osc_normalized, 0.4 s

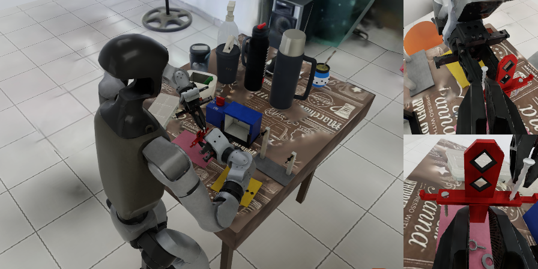R 209 7 95, -10 98 -18, 94 15 29, 14. L 222 17 141, -16 -88 -44, -95 26 -19, 2. Camera -240 -574 864, 43 56 -71, 79 -61 0

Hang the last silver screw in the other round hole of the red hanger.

[-0.002, 0.000, -0.003, -0.002, 0.003, -0.001, 1.00, 0.013, 0.013, -0.001, 0.013, 0.003, 0.011, 1.00]
